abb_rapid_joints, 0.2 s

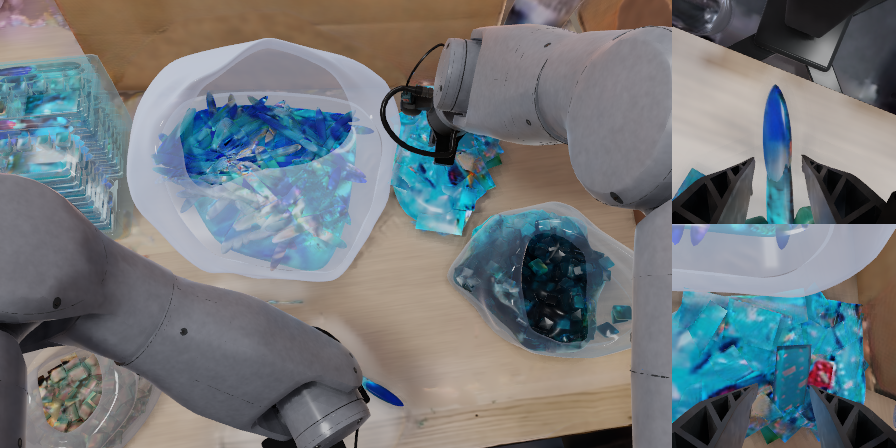R joints 19 -78 -81 -66 91 11 16, 607 -248 144, 45 -6 -89, 85 -29 45, 30. L joints 1 -88 48 -107 -16 30 -36, 220 -5 13, 1 0 -100, -38 93 0, 27. Camera 97 -15 843, 46 -7 -88, -14 -99 0
T_ROB_R: MoveAbsJ [19.1,-78.2,-81.0,-66.1,91.0,11.4,15.5], vmax, fine, tool0;
T_ROB_R: g_MoveTo 30.0;
T_ROB_L: MoveAbsJ [1.2,-87.5,47.6,-106.6,-15.8,29.9,-36.0], vmax, fine, tool0;
T_ROB_L: g_MoveTo 27.4;

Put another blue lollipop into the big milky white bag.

T_ROB_R: g_MoveTo 29.1;
T_ROB_L: MoveAbsJ [1.2,-87.5,47.7,-106.6,-15.7,29.8,-35.9], vmax, fine, tool0;
T_ROB_L: g_MoveTo 14.3;
